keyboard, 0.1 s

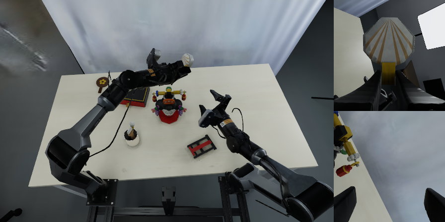R 163 658 459, -36 16 92, 44 -84 32, 77. L 61 506 481, 85 28 46, 42 -87 -25, 14. Camera 934, -1 85 53, 100 1 0

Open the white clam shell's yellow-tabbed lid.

L> d4 f9 k2 x14
